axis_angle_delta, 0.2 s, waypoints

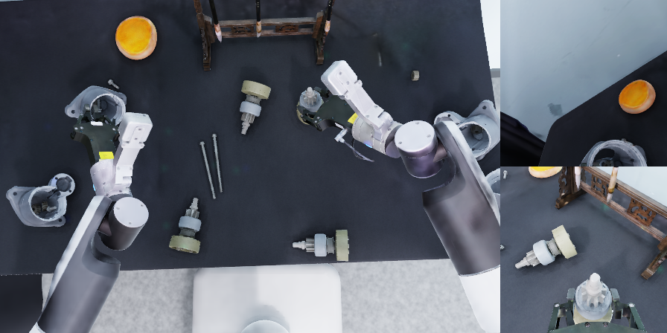R 563 -74 77, 51 60 -61, 76 -64 1, 45. L 515 363 125, 86 43 -28, 16 -73 -66, 8. Camera 294 10 868, 16 5 -99, 4 -100 -4

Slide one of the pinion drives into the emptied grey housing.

right position: 0.0 -0.4 1.4; rotation: -0.80 0.27 0.53 5.5; gripper: 0.0
left position: 1.2 -3.3 0.6; rotation: -0.02 -0.54 0.84 1.8; gripper: 0.0
